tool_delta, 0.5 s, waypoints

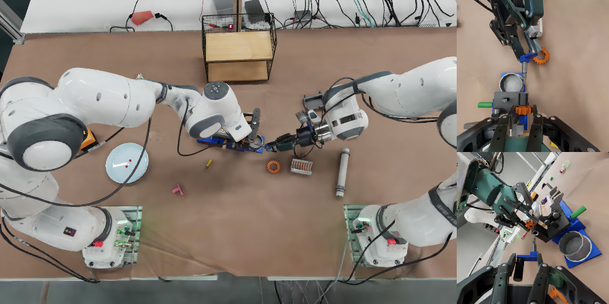R 145 933 346, -93 32 -17, 14 76 63, 40. L 33 933 374, 23 97 -4, -19 1 -98, 30. Camera 1055, -2 94 33, 100 2 0

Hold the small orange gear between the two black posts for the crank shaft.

R500500500500499501461 L498499509500500500470
